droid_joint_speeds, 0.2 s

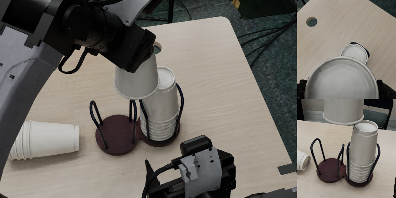R joints 91 82 65 -44 72 59, 156 -13 255, 95 16 -28, 17 -99 1, 94. L joints -39 107 133 -78 7 11, 335 22 343, 41 -48 -78, -78 -62 -3, 62. Camera -94 82 819, 55 -11 -83, -19 -98 0

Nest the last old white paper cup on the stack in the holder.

[0.00, 0.00, 0.00, 0.00, 0.00, 0.00, 0.00, -0.62, 0.23, 0.10, 0.14, -1.10, -1.40, 0.36]
